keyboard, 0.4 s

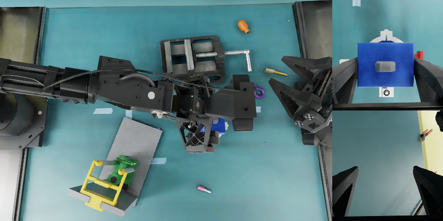R 218 416 173, -81 9 57, -58 -22 -79, 61. L 98 506 93, 52 86 -1, 0 -1 -100, 58. Camera 673, -2 97 23, 100 2 0

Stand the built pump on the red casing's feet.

L> d1 f8 x12
